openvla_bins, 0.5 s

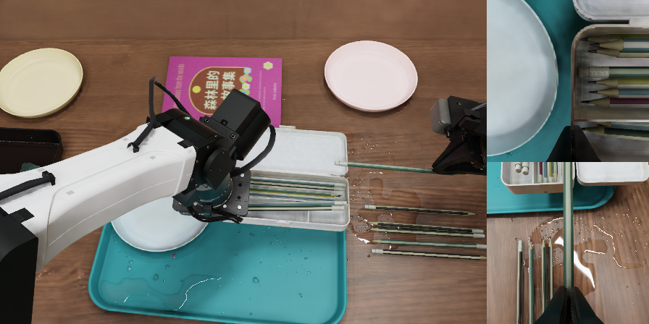R 289 8 667, -54 40 74, 13 -83 54, 5. L -39 64 710, 4 31 95, 100 7 -6, 2. Camera 729, -4 -52 -85

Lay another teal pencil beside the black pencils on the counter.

169 136 157 129 125 130 4 128 128 128 128 128 128 0
